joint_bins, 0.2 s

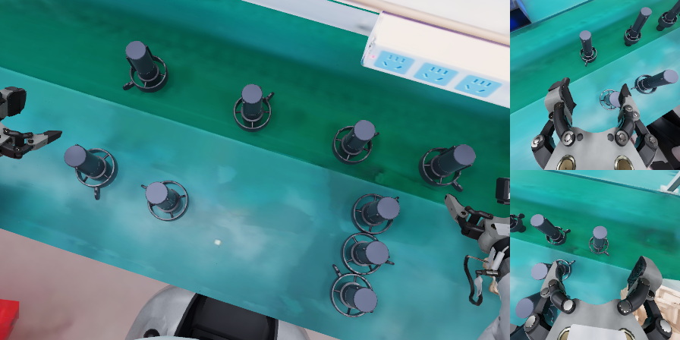R joints -87 -73 113 -117 -58 -25 65, 455 -350 228, 78 20 -59, 26 -96 2, 121. L joints 105 -65 -134 -110 31 -53 -61, 351 435 249, 73 -39 -56, -47 -88 0, 82. Camera 231 -3 942, 20 6 -98, 30 -95 0

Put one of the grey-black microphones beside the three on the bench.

128 128 128 128 128 128 128 255 163 173 143 148 143 117 202 170
